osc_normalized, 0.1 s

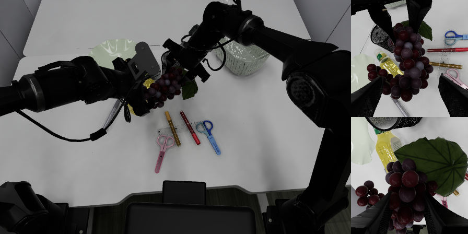R 357 -7 176, 7 45 -89, -50 -76 -43, 40. L 281 68 211, 54 -35 -77, -81 -46 -36, 80. Camera -114 -1 697, 54 -1 -84, -1 -100 1

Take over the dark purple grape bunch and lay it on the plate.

[-0.001, 0.002, 0.002, 0.000, 0.000, 0.000, 1.00, 0.000, 0.000, 0.000, 0.000, 0.000, 0.000, -0.61]
